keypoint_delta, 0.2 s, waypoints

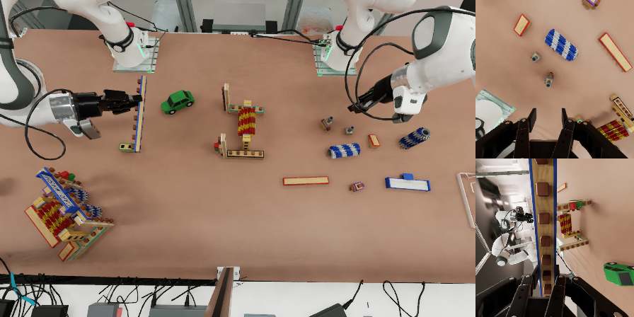R -323 632 414, 92 27 29, -32 94 13, 31. L 420 686 437, -21 95 24, -72 1 -69, 50. Camera 935, 0 95 32, 100 0 0

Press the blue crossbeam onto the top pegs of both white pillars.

R531510516495513497518456487 L500500500497500497503500503
